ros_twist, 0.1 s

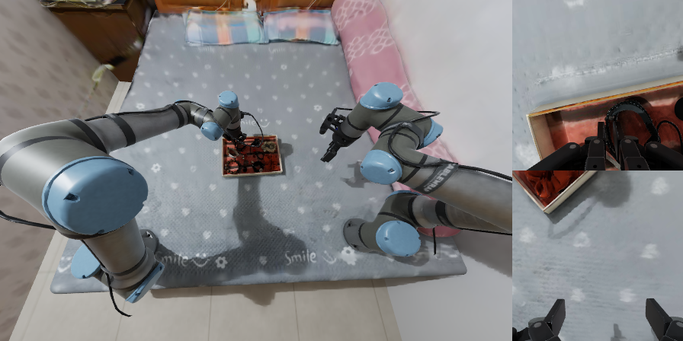R 359 -353 192, 0 0 -100, 80 -60 0, 87. L 523 75 36, 0 0 -100, -15 -99 0, 12. Camera 72 -3 766, 35 -4 -94, -5 -100 2

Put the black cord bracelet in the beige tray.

right_twist: {linear: {x: 0.000, y: 0.000, z: 0.000}, angular: {x: 0.00, y: 0.00, z: 0.00}}
right_gripper: {position: 0.087}
left_twist: {linear: {x: 0.001, y: 0.000, z: -0.004}, angular: {x: -0.01, y: -0.01, z: 0.04}}
left_gripper: {position: 0.027}
